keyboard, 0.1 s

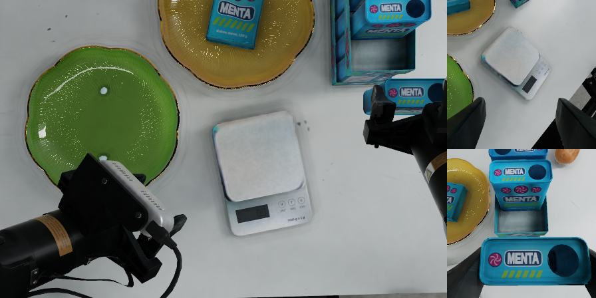R 214 578 65, 0 78 62, 100 -1 1, 80. L -89 547 -60, 57 80 18, 70 -35 -62, 63. Camera 805, -2 100 0, 100 2 0

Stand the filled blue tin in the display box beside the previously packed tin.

R> x7
